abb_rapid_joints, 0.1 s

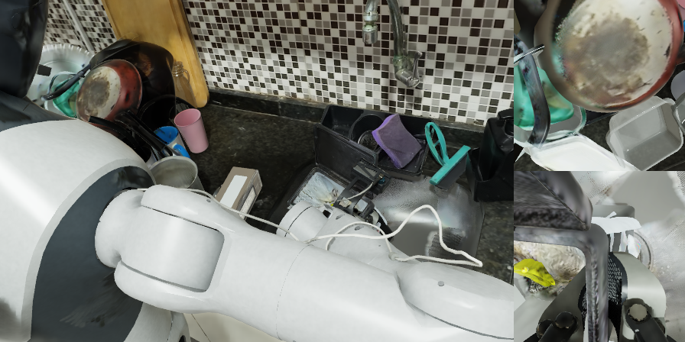R joints -51 3 16 -137 31 44 -26, 352 -335 32, 74 -7 -66, -29 -93 -22, 8. L joints 111 -29 -161 -118 -7 -19 -82, 354 440 341, 73 -30 -61, -41 -91 -4, 121. Camera -171 -520 731, 57 46 -68, 45 -87 -21
T_ROB_R: MoveAbsJ [-51.4,2.7,16.1,-137.1,31.0,44.1,-26.0], vmax, fine, tool0;
T_ROB_R: g_MoveTo 7.9;
T_ROB_L: MoveAbsJ [111.3,-29.5,-160.9,-117.8,-7.0,-18.9,-81.6], vmax, fine, tool0;
T_ROB_L: g_MoveTo 120.6;

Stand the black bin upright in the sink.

T_ROB_R: MoveAbsJ [-51.8,1.7,15.8,-136.1,30.3,43.7,-26.8], vmax, fine, tool0;
T_ROB_R: g_MoveTo 0.0;
